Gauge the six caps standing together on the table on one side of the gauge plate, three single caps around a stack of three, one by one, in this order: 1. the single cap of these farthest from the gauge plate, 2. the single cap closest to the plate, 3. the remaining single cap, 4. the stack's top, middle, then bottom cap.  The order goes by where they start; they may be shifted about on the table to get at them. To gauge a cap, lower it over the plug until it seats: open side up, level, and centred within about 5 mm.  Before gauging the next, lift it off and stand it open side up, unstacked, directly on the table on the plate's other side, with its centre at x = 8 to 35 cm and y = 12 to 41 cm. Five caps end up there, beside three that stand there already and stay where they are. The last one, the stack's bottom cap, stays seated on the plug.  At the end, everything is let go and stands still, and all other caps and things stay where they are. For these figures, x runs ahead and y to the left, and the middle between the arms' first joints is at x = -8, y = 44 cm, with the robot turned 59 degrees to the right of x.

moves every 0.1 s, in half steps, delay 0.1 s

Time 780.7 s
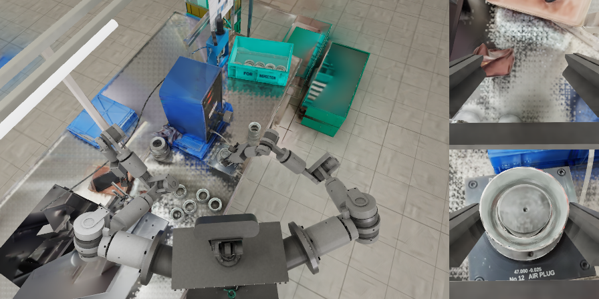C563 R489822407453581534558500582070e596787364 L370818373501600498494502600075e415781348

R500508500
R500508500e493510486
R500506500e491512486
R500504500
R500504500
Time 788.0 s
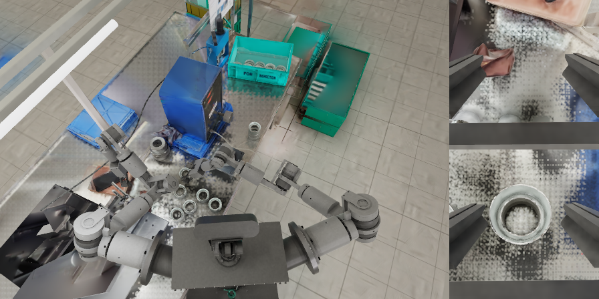C563 R435839390446581522537499593073e553781349 L370818373501600498494502600075e415781348

R507474506
R507476506
R505476503
R505474503
R507474506
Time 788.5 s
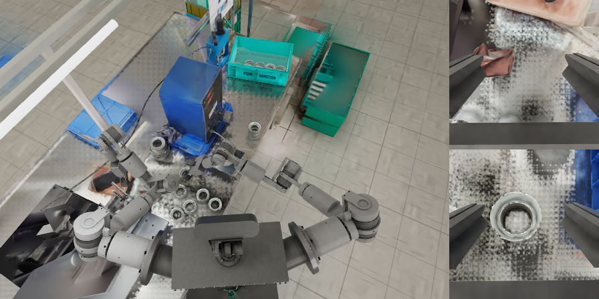C563 R436832391446581522537499593073e554780351 L370818373501600498494502600075e415781348

R507476506
R507476506
R505474505
R505474503
R507476504
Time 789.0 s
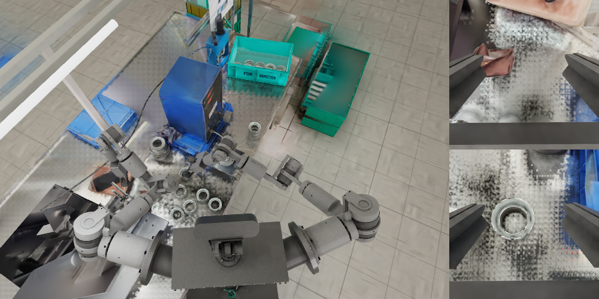C563 R438826393446581522537499593073e555778353 L370818373501600498494502600075e415781348

R505486503
R501496502
hold
hold
R531498534499510498500e513502507
R619496616495534497500e553514527
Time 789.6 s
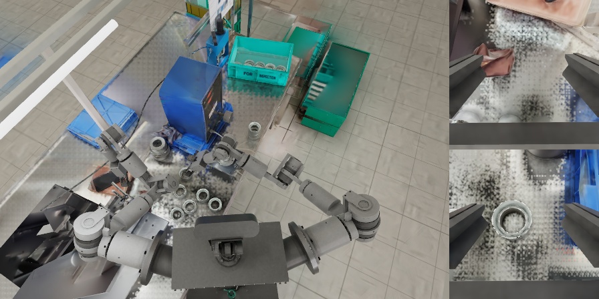C563 R439823394446581523538500592073e557778355 L370818373501600498494502600075e415781348

R735492705491560494500e604526545
R672500641493542494500e573518529
R719496646496550493500e588516527
R826480677494574492500e628520532
R738488625497552493500e591510523
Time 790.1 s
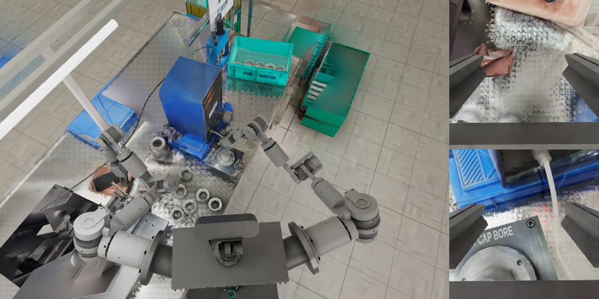C563 R492819435464585539576502566073e575782362 L370818373501600498494502600075e415781348

R698488575499540494500e575506511
R678484556499538496500e566504509
R606488537501522496500e539500507
R518500504
hold
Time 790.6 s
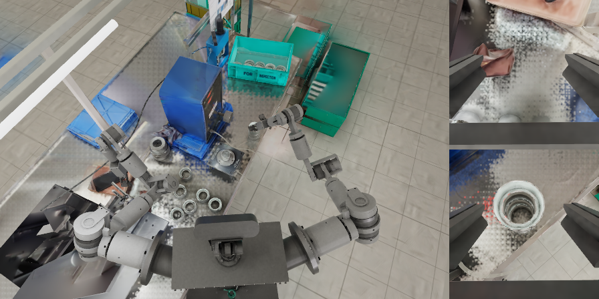C563 R534817452481587546592499539073e593784366 L370818373501600498494502600075e415781348

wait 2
R495510497
R491520494
R491524494
R495526495
R499528498
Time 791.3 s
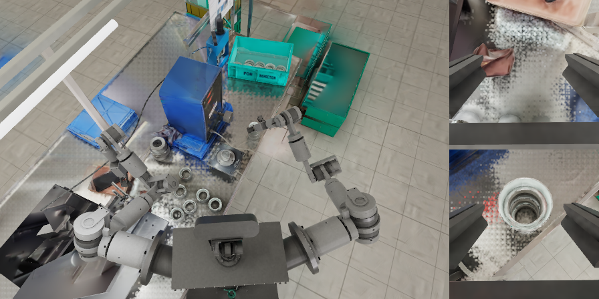C563 R532820451480586547592499540073e593785364 L370818373501600498494502600075e415781348

R500528498
R502528499
R500528498
R499526504
R498524510
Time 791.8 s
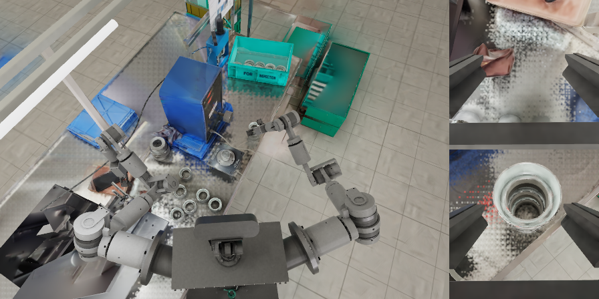C563 R532827451480586547592500540073e594788361 L370818373501600498494502600075e415781348

R498512508
R496504509
R492504517
R492504515
R492500515
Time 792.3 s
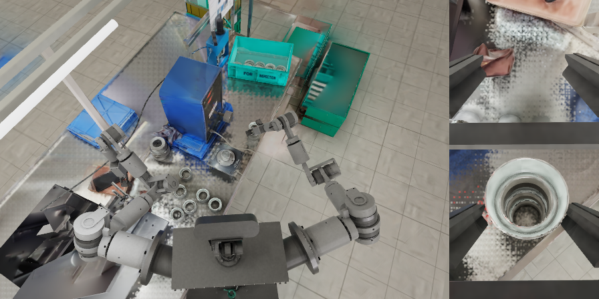C563 R531831453481587546592500539073e593788362 L370818373501600498494502600075e415781348

R494502515
R494502515
R496502509
R497500505500500500495
R500500502500500500495
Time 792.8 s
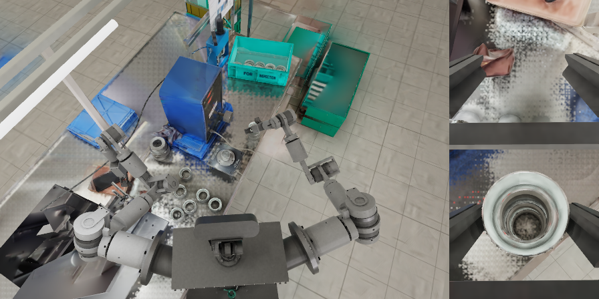C563 R530831456481586546592500539073e591786363 L370818373501600498494502600075e415781348

R502500500500500500495
R500500500500500500489
R500500500500500500495
R500500500500500500495
R500492500500500500495
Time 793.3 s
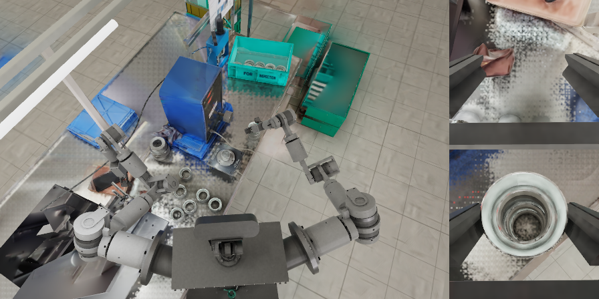C563 R530831457481586546592500539070e591786363 L370818373501600498494502600075e415781348

R500482500500500500505
R500480500
R500480502
R500480502e487496501
R500478500e487496501
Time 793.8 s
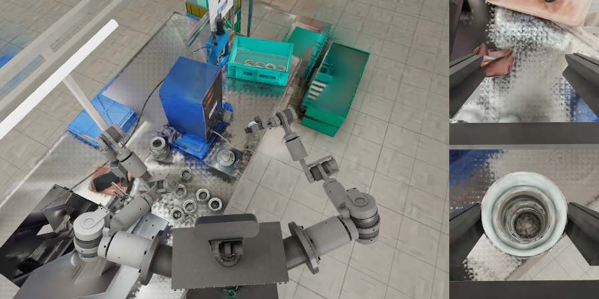C563 R530828456481587545592499539070e591785364 L370818373501600498494502600075e415781348

R500488500
R500496502
hold
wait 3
R466486478500492500500e492498500
R390452419501470504500e477494503
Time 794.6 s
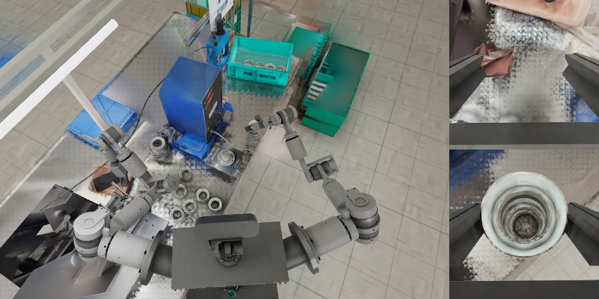C563 R529825456481587545592499540070e589784365 L370818373501600498494502600075e415781348

R321424345501444506500e462488503
R309422291500430502500e455484506
R351440286501432496500e458482505
R418466349501454494500e473488502
R471488438500482498500e487496501
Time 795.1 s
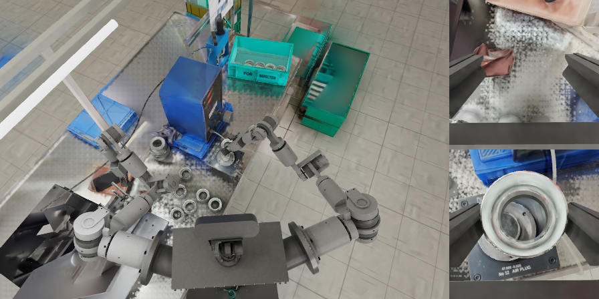C563 R490809412460587530561500579070e580781365 L370818373501600498494502600075e415781348

R494496490
hold
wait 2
R500512498
R500524498
R500526498
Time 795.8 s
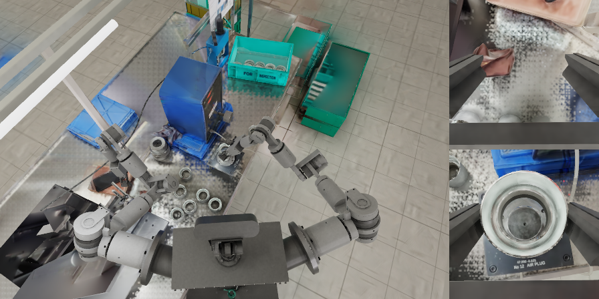C563 R488810408459587529557500582070e579781365 L370818373501600498494502600075e415781348

R500526498
R500516498e492516482
R500514500e490516479
R499518498
R500518498
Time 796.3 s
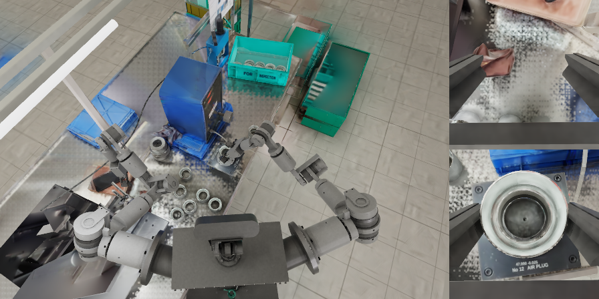C563 R489816408460587529558500582070e580785361 L370818373501600498494502600075e415781348

R500516500
R500516500
R500514500
R500512500
R500510500e493510486
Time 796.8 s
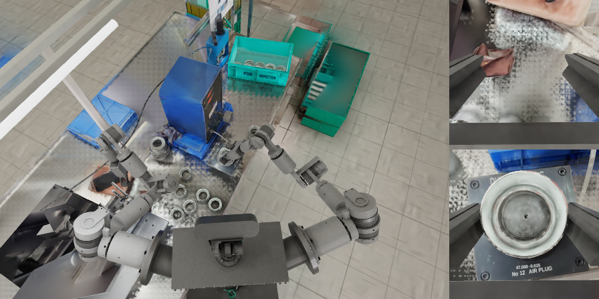C563 R489820407460587528558500582070e581787359 L370818373501600498494502600075e415781348

R500510500e493510484
R500510498
R500510498
R500508500
R500506500
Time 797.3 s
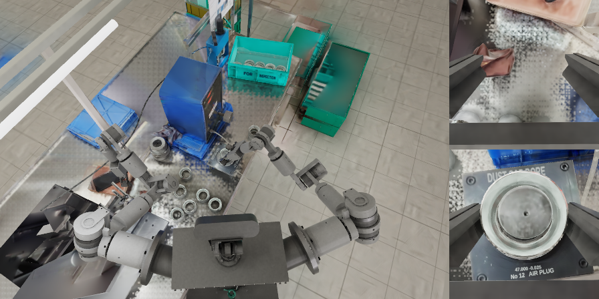C563 R489822407460587528558500582070e580789357 L370818373501600498494502600075e415781348

R500504500
R500506500
R500506500
R500506500
R500504500
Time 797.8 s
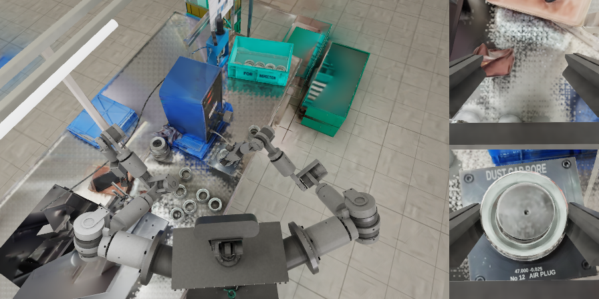C563 R489824407460587528558500582070e581790356 L370818373501600498494502600075e415781348

R500504500
R500504500e494506490
R500506500e492506490
R500506498
R500504500
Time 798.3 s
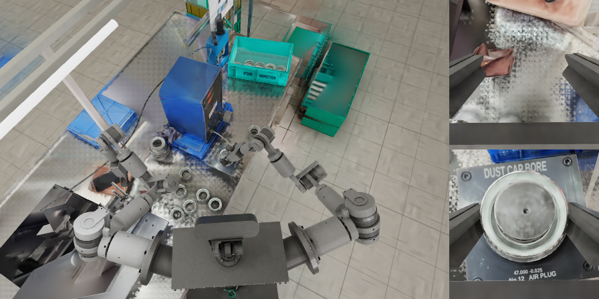C563 R489825407460587528558500582070e580791355 L370818373501600498494502600075e415781348

R500506500
R500506500
hold
hold
hold
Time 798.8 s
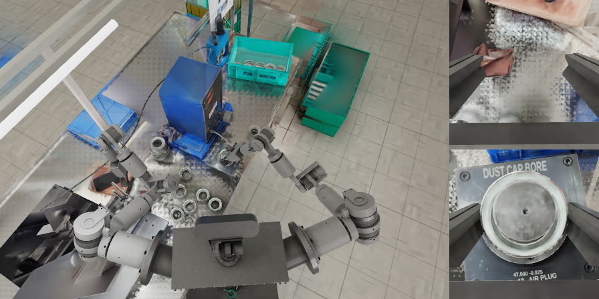C563 R489825408460587529558500582070e580790355 L370818373501600498494502600075e415781348

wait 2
R500472502e491486512
R498418501e474462533
R496406501e469456536
R496448499e483476519
R498488500
hold
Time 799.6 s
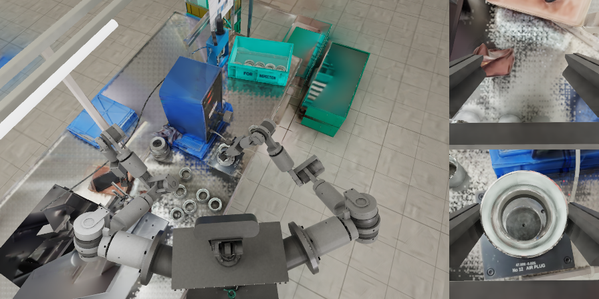C563 R488811408460587529558499582070e576784360 L370818373501600498494502600075e415781348

hold
hold
hold
R489500493500504500500e488498497
R463502475499514498500e460492488
R433500452497522497500e427484477
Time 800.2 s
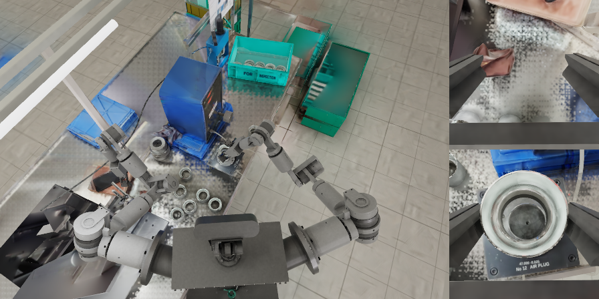C563 R487812407461587530561500580070e573784359 L370818373501600498494502600075e415781348

R416492437499528498500e409480466
R417484435502530500500e409476460
R429480442504524501500e425478462
R456486461504514501500e453484475
R481492485504506501500e482494490
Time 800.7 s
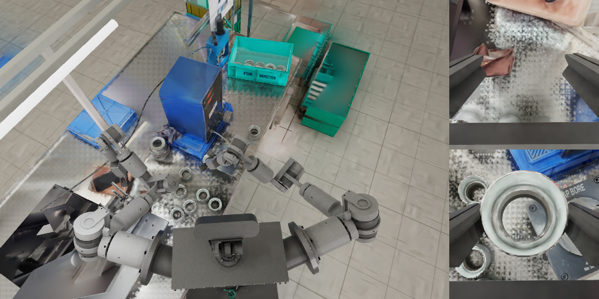C563 R468809392469587538578500563070e554780351 L370818373501600498494502600075e415781348

R496498499
hold
hold
hold
hold
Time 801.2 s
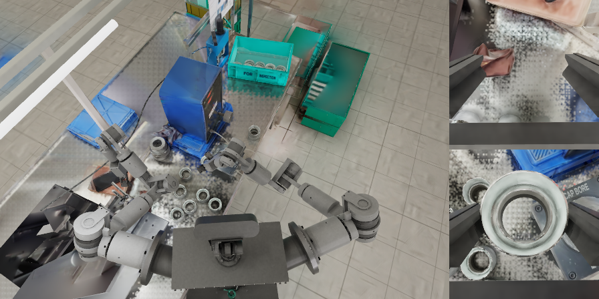C563 R467809391470587539579499561070e552779350 L370818373501600498494502600075e415781348

hold
R491516494e499500498
R468554478499506498500e494502492
R449600463499512498500e487504485
R445630456499516498500e487508478
R456636461500518500500e487508478
R471616473502514500500e490508481
